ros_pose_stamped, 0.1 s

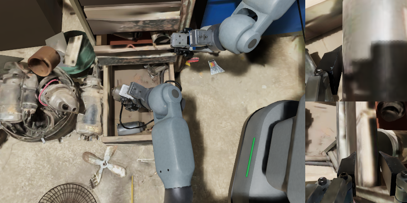R 466 -265 426, 62 -15 -77, 31 -86 41, 27. L 578 -77 269, 54 -11 -84, -5 -99 10, 58. Camera 393 156 1187, 9 -26 -96, -96 -30 -1
right_pose: {position: {x: 0.4664, y: -0.2650, z: 0.4263}, orientation: {x: 0.915, y: 0.217, z: 0.303, w: 0.152}}
right_gripper: {position: 0.0268}
left_pose: {position: {x: 0.5784, y: -0.0771, z: 0.2694}, orientation: {x: 0.958, y: -0.010, z: 0.280, w: 0.056}}
left_gripper: {position: 0.0581}

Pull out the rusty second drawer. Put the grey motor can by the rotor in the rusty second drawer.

right_pose: {position: {x: 0.4664, y: -0.2652, z: 0.4263}, orientation: {x: 0.915, y: 0.217, z: 0.303, w: 0.152}}
right_gripper: {position: 0.0190}
left_pose: {position: {x: 0.5792, y: -0.0775, z: 0.2727}, orientation: {x: 0.958, y: -0.011, z: 0.282, w: 0.058}}
left_gripper: {position: 0.0176}
